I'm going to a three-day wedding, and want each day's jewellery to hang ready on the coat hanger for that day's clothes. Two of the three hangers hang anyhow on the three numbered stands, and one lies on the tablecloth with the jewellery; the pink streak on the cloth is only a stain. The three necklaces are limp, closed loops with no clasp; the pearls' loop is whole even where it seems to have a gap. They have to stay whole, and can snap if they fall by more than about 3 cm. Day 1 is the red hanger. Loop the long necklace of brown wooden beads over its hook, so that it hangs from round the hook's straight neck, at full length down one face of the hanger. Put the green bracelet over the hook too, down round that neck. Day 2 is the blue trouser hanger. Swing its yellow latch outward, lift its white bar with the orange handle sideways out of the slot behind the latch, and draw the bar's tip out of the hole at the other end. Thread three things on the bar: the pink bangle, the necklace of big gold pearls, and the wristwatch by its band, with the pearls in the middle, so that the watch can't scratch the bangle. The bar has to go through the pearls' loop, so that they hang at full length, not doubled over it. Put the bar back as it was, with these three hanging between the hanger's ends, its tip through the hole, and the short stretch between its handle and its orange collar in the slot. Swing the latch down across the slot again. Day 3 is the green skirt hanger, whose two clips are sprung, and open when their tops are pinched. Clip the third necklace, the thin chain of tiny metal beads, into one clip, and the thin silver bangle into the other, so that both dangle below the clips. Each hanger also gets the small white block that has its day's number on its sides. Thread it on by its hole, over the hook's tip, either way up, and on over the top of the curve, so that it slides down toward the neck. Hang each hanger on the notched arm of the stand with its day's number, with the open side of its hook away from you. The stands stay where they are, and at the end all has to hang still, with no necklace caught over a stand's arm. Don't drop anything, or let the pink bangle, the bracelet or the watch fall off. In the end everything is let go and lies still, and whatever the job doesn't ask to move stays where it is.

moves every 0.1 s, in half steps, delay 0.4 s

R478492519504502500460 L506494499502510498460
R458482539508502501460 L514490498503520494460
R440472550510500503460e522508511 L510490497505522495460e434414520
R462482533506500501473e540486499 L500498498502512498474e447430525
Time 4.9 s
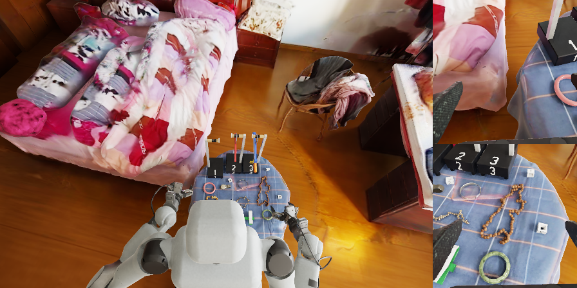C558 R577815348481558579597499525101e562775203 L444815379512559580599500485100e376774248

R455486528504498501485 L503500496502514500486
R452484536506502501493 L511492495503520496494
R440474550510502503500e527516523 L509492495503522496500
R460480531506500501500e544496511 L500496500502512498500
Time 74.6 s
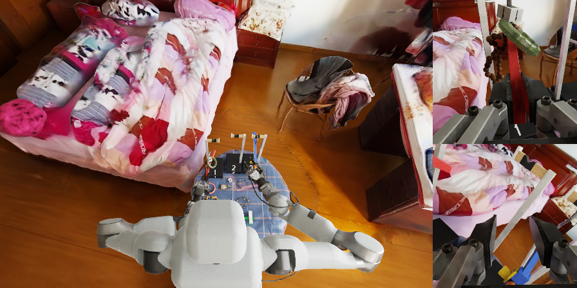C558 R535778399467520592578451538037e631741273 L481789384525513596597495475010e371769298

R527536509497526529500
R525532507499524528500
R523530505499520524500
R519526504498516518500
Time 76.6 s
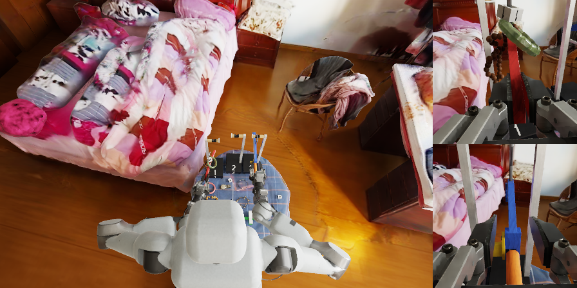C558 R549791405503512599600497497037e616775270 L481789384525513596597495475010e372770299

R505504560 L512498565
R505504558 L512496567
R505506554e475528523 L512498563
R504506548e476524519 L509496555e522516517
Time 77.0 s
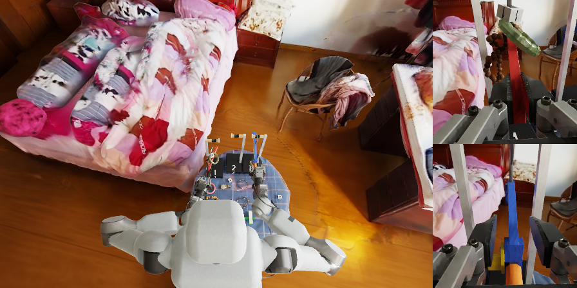C558 R549793414503512599600497497037e613778274 L485790393526513596597495475010e375772303

R507504537 L505498544e518514512
R507500521500500500463 L498510531
R503500508500500500463 L495520521
R500498502500500500473 L494520515
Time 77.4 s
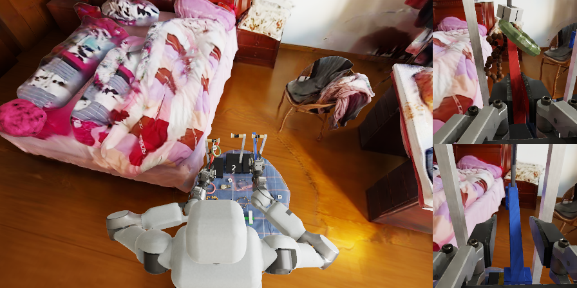C558 R549794424503512599600497497037e609782279 L488789404526513596597495474010e379774308

R502498502500500500491 L497512508
R502498502500500500490 L499510504
R502498500500500500490 L499512504
L497516504
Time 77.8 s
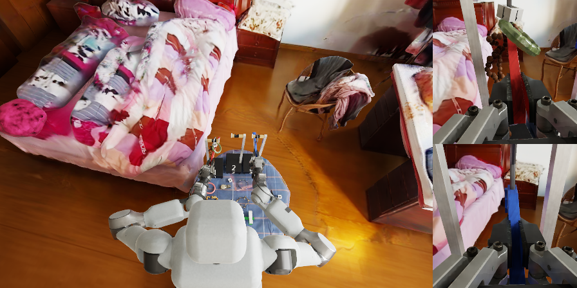C558 R550794426503512599600497497010e608784280 L487792409525513596597495475010e380776309

L496516502
L496516502
L496514502
L498510500
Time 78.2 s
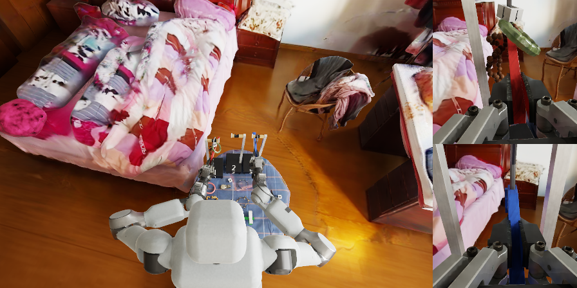C558 R550794426503512599600497497010e608784280 L487794410525513596597495475010e381776309

L498506500
L498504500
L498504500
L498504500
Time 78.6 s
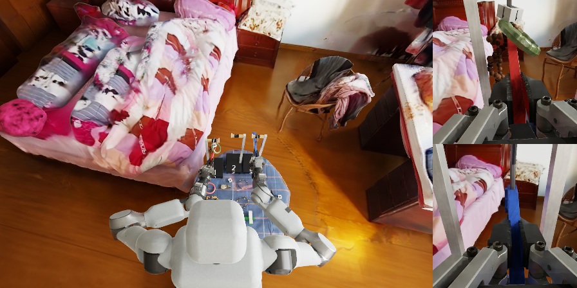C558 R550794426503512599600497497010e608784280 L487795410525512596597495475010e381776308

L498504500
L498504500
L498504500
L498504500
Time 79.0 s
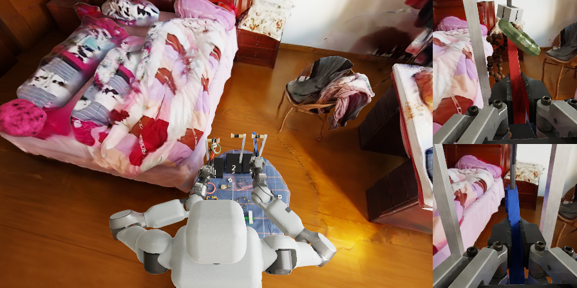C558 R550794426503512599600497497010e608784280 L487795410525512596597495475010e381776308

L498504500
L498504500
L498502500
hold
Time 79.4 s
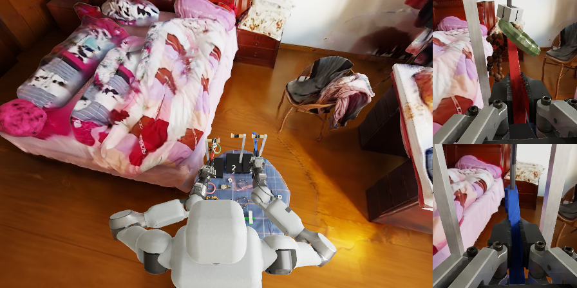C558 R550794426503512599600497497010e608784280 L487795410525512596597495475010e381776308

hold
hold
hold
hold
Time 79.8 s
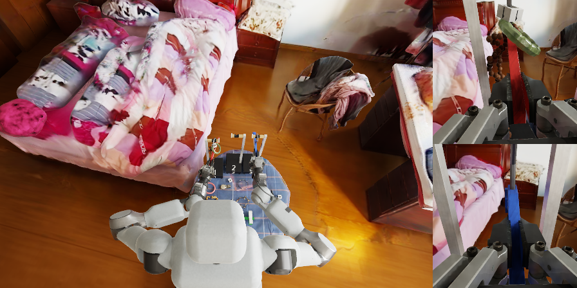C558 R550794426503512599600497497010e608784280 L487795410525512596597495475010e381776308

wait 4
R496486502 L498502500498500500530
R494472503 L498502500498500500530
R492464499 L493492473502500500525
R489464493 L487484443502500500508
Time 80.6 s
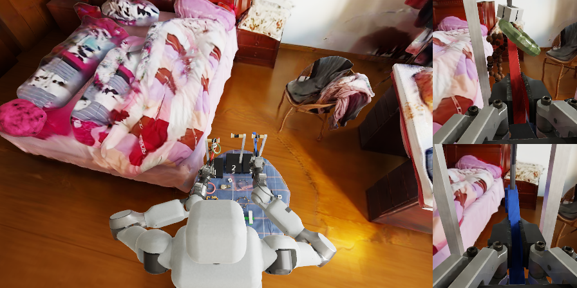C558 R550794426503512599600497497010e608783281 L487795410525512596597495475010e381776308

R489472491 L487486425
R491480495 L496488448
R492490469502496500490 L500490452498508496500
R495494440500494500490 L499488444494512497500
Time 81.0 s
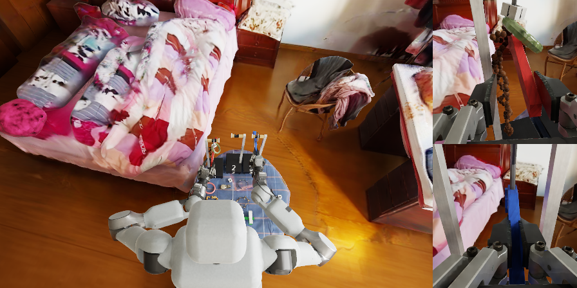C558 R550790426504513599600497496010e609783281 L484796405524514596597496477038e379775306

R492500422500492500490e529472438 L498488434490514497500
R492498449e513486456 L503488455494510497500
R492504449498486502490 L508490471492512497500e479476478
R494504438498478502490 L515496476485518496500e475466481
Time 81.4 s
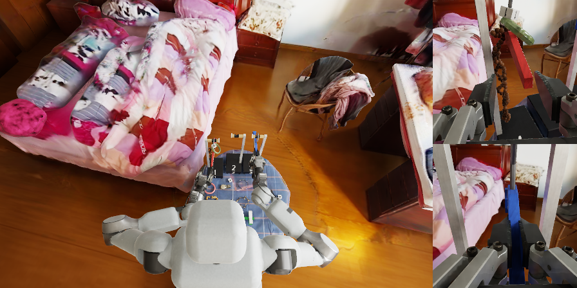C558 R549788420503513599600496498010e611780277 L482795395527516595596494473039e373771301

R498508432496476502490 L511490478485518496500
R490528437489478507490 L512486480488520497500
R485544441485480512490 L516486480485522496500
R484544452485484510490e520448479 L510486485488518497500
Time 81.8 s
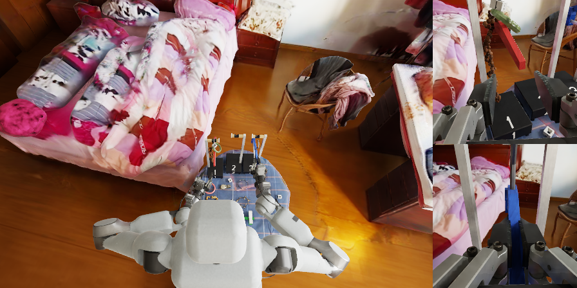C558 R549788408493513599600498507010e618771268 L483796387537525590593489465039e367764296

R484550456483486512490e514454486 L512486484487518496500
R482550456480484517490 L514490482485522494500
R485546462483486512490 L509490489489518495500
R487546463483484512490 L505492491487518496500
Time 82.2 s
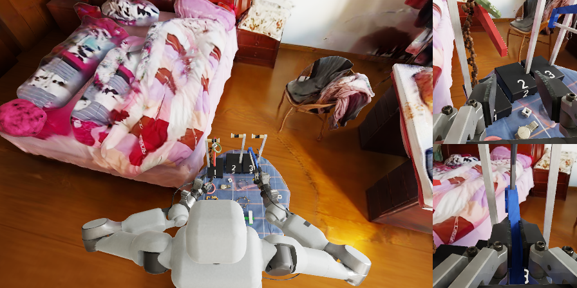C558 R547795397479520596598506521010e627754263 L485796382549535580587483455039e362755293

R481552458478480517490 L510498483479524493500
R481554460474480517490e508464503 L506496487479526493500
R479548462476480519490e504478501 L505498491479526493500
R480542466478478521490 L505502493479524491500
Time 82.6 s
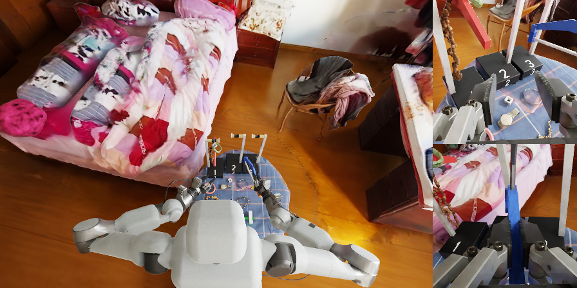C558 R542804388466529589593520529010e630745262 L488797377561542567579472446039e359747291

R482542468476476519490 L501504496478524489500
R483534474478476519490 L502508498478522489500
R481526480480478519490 L500510504478522487500
R480524484478478521490 L502512502476522485500
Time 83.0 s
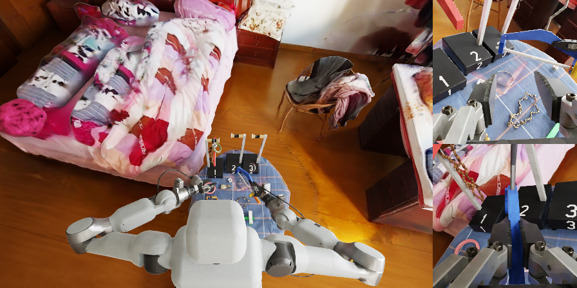C558 R537813379447537577584539538010e631739263 L491798372575548545565456438039e358743291

R478520485478478521490 L499516506474520487500
R479514493480478521490 L499518506474520485500
R477510495481476523490 L497520510476518483500
R478506499483476522490 L494528515476516483500
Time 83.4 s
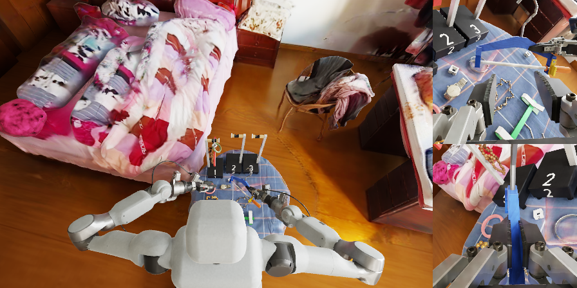C558 R531820372428540557567559544010e630744264 L491801369586546519548437439039e360746296

R478504501482478520490 L494530515474516483500
R476500501481478523490 L490532517473516481500e534518564
R474498503483476522490 L489532522473514481500e539512570
R473496507483476522490 L483540526472512481500
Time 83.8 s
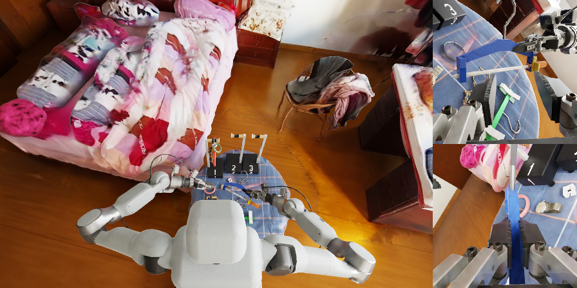C558 R526821369415535539551573545010e627754266 L491804369592538501532423446039e364751303

R473492509483476522490e477534573 L485540528473510481500
R483494510490486513490e491506560 L489532522485504490500
R489498509491488509490 L490526519487504492500e532498546
R484494502489486511490 L492518513486506488500e537494554
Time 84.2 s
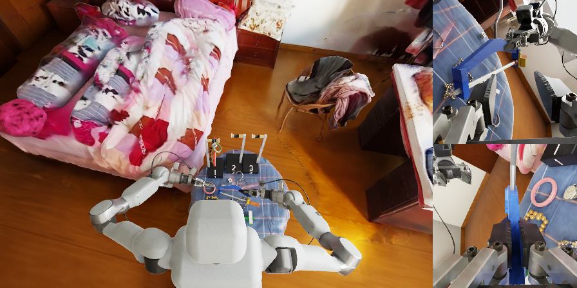C558 R521820368405525519531585542010e622765274 L489808371596522484514409460039e371755314

R482494504490486513490 L494528513487508492500
R486494504493488511490e492494551 L493522511489506493500
R488498503493490509490e494488551 L497512508496502497500
R486496504493490509490 L498506502e508484519
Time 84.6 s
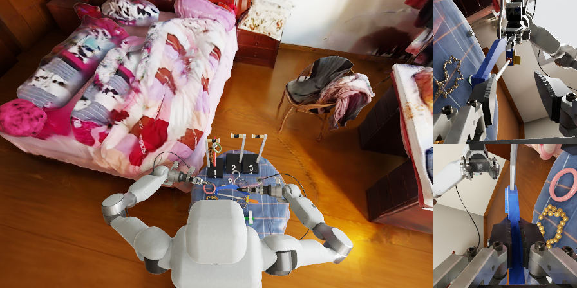C558 R518818369402517507519591538010e619768285 L487813374597510478503404472039e378759323

R484496502493488507490 Le504476520
R484494502493488509490e488490550 L501502494
R488492503493490509490 L503498496
R490500501495492505490 L506496497
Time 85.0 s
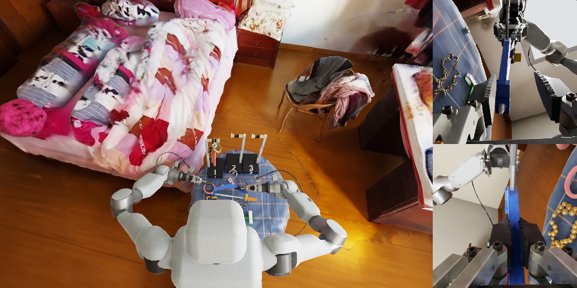C558 R516817369401510499509593534010e617768294 L486815377597505477499403477039e383760328

R494500501 L506496497e506486513
Re500490514 L504496498e506486513
R498498498e501492510 L503498496
L504496498
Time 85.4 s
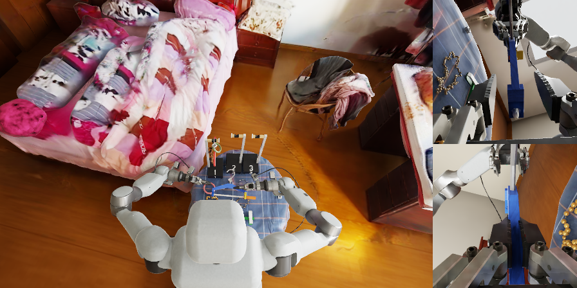C558 R514816370400505492502595531010e615768301 L486816376597506477500403477039e383757330

L504496498
L504496498
L504496498
L504498498
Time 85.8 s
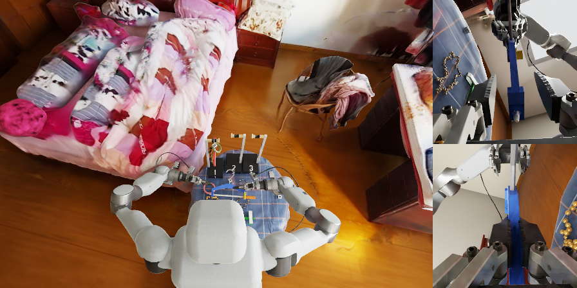C558 R514816370400505492502595530010e615767303 L486816376597506477500403477039e383756331

hold
hold
hold
hold
L527500493
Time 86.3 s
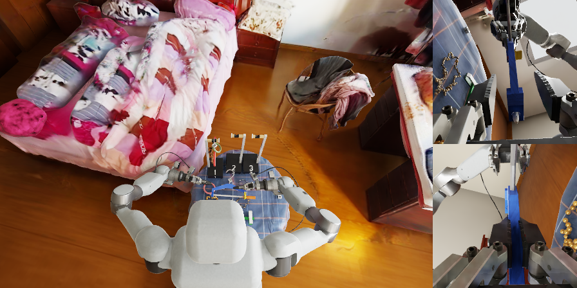C558 R514816369401505491502595530010e615767303 L486816376597506476500403476039e384756332

L553502485
L564498480
L552500481
L541500487e512496515
L523500493e510488517
L519504492
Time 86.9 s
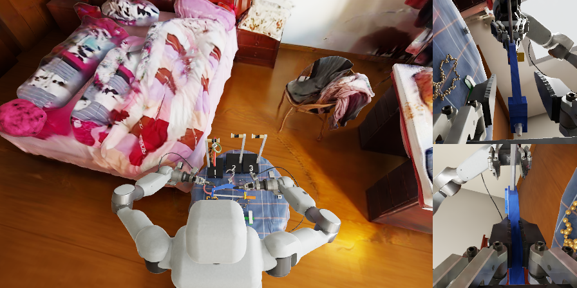C558 R514816369401505491502595530010e615767303 L495816374597506476500403476039e385756333

L518504496
L521500493
L518500496
L516500496e510490513
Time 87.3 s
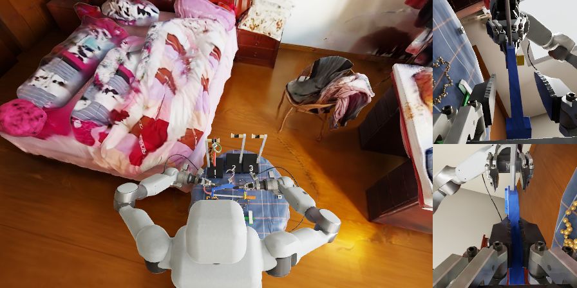C558 R514816369401505491502595530010e615767303 L500816372597506476500403476039e387756334

L516502496e510488517
L513504494
L512502497
L506500499500500498461
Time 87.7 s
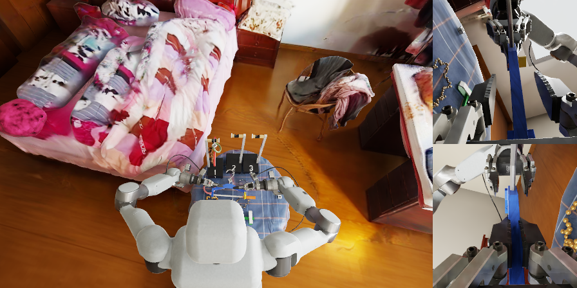C558 R514816369401505491502595530010e615767303 L504816372597505477499403476039e388756335

L502500500500500498461
L500502500498498500472
L498502500498498500490
L498500500498500500490
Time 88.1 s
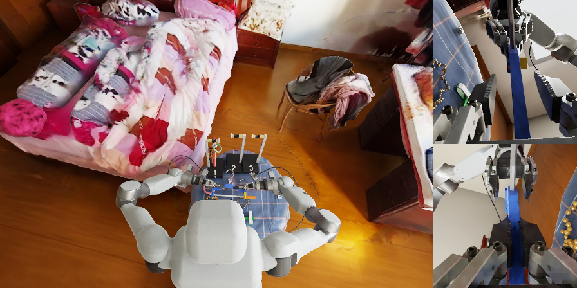C558 R514816369401505491502595530010e615767303 L506816371597505476499403476027e389755337

L498500500500500500490
hold
hold
hold
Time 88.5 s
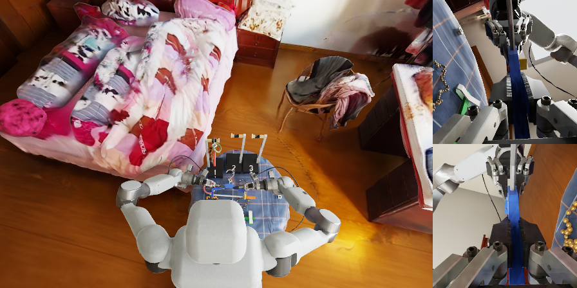C558 R514816369400505491502595530010e615767303 L506817371597505476499403476010e389755337

hold
R500500500500500500520
R500500500500500500520
R500500500500500500518
R500500500500500500506
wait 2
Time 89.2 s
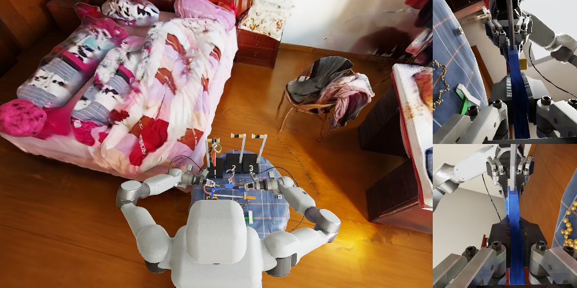C558 R514816369400505491502595530024e615767303 L506817371597505476499403476010e389755337

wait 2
R526496513
R554492526
R571494536
R547500522e505472524
R527496505513498488500e518458514
